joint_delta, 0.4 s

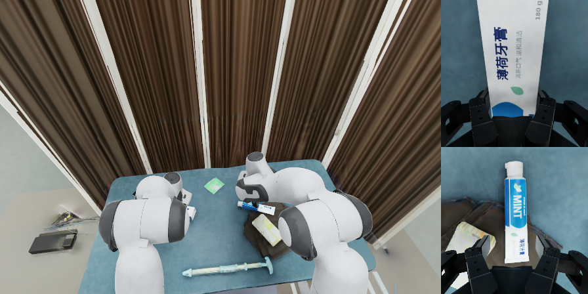R joints 11 18 0 -123 -11 137 -94, 549 -164 112, -3 -13 -99, 93 -36 2, 62. L joints -12 25 14 -131 8 161 52, 554 283 41, 11 15 -98, -96 26 -7, 55. Camera -77 33 1138, 71 -1 -71, -3 -100 -1

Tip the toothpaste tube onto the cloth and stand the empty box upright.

R526575513594489458512501 L746401320505197326837499
